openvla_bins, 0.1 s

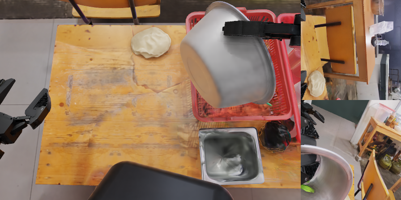R 167 -146 520, -85 -18 50, 52 -12 84, 14. L -302 -47 638, 30 -79 53, 95 28 -13, 82. Camera 852, -2 -29 -96

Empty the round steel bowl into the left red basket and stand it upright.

138 122 129 122 116 133 0 128 128 128 128 128 128 255
